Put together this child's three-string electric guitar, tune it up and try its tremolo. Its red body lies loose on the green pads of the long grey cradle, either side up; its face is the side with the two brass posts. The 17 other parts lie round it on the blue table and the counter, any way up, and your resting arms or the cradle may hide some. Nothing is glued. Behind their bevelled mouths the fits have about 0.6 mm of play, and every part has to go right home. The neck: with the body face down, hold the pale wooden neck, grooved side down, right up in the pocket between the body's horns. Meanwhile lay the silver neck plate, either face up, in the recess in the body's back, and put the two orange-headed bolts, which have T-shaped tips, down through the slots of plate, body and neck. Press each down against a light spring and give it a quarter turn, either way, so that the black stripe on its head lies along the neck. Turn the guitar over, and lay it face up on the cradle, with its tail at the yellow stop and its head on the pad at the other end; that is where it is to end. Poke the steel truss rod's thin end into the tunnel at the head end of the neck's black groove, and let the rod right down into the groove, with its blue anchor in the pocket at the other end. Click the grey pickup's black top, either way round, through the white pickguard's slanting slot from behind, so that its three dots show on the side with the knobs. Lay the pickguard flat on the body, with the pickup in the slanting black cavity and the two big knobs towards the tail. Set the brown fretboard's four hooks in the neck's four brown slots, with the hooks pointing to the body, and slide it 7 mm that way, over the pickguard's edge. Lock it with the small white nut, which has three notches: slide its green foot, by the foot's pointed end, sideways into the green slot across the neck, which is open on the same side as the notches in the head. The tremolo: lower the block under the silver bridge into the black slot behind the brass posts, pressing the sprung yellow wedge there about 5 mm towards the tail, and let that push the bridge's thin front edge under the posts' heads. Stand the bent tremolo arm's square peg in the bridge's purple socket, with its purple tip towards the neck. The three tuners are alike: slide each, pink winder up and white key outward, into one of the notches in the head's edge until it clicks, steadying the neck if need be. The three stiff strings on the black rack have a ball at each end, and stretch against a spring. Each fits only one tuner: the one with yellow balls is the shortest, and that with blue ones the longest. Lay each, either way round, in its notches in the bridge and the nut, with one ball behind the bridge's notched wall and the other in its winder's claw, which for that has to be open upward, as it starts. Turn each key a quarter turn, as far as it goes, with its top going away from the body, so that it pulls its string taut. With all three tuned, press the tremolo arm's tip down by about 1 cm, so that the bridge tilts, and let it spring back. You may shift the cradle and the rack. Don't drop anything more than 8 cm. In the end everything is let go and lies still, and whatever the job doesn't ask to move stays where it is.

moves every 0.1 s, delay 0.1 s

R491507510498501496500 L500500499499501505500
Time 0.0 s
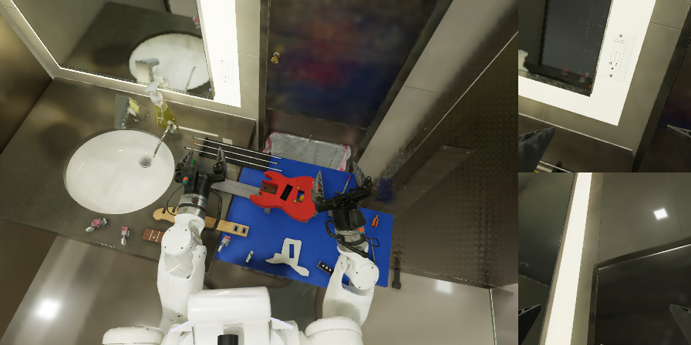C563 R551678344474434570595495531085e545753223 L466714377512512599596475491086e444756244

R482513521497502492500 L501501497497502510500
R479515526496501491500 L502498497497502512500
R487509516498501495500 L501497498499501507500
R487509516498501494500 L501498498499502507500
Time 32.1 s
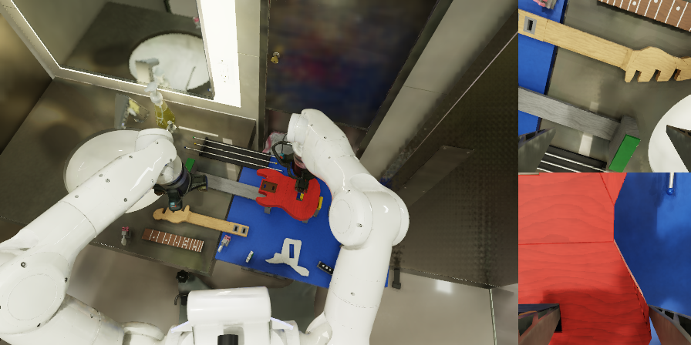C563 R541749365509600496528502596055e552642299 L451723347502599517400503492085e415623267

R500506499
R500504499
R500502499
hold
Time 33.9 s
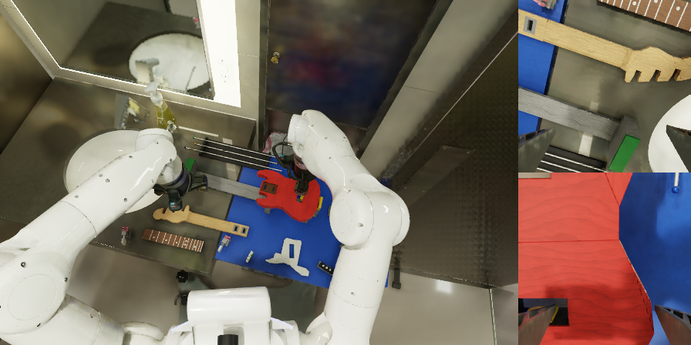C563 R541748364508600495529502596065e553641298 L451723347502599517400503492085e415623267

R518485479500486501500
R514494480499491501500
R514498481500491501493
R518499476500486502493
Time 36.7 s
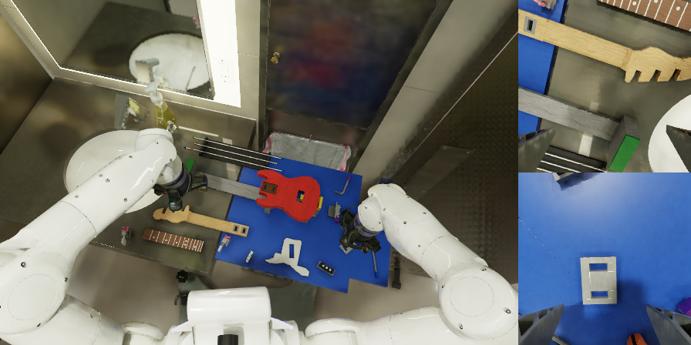C563 R578757318501600500441501581054e589634259 L451723347502599517400503492085e415623267

R501501497
hold
hold
hold
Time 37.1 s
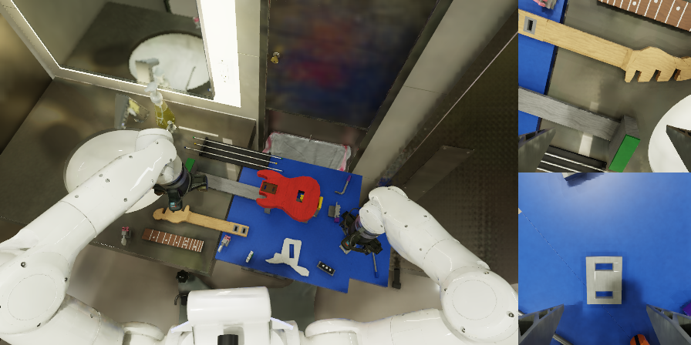C563 R578757318501600500439500579054e590634258 L451723347502599517400503492085e415623267

R500511499
R500519499
R500519497
R500514498
R500512499
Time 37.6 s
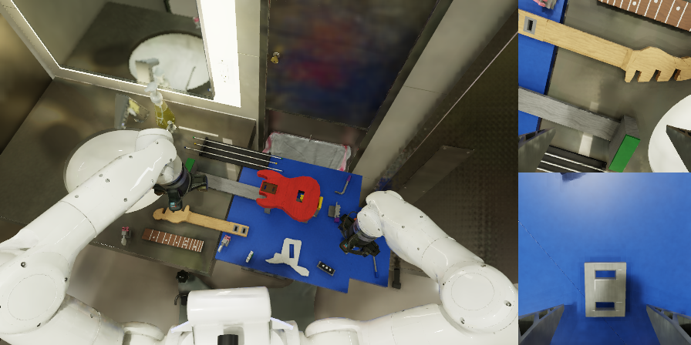C563 R578763317501600500439500579054e591636261 L451723347502599517400503492085e415623267

R499511500
R499508500
R500506500
R501506501
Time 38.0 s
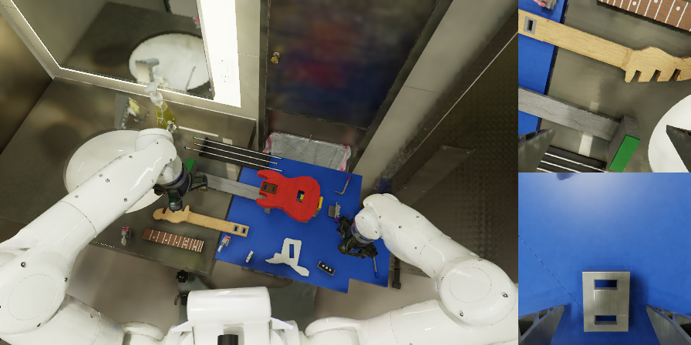C563 R578767317500600500439500579054e592638263 L451723347502599517400503492085e415623267

R501506501
R501506501
R500506501
R500503501
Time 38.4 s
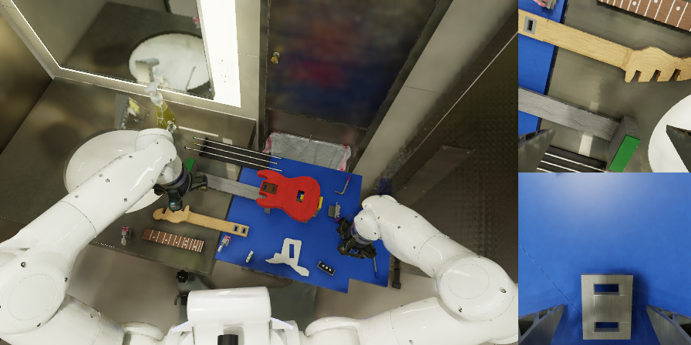C563 R578769317500600500439500579054e593639264 L451723347502599517400503492085e415623267

hold
Re503503498
Re503503498
hold
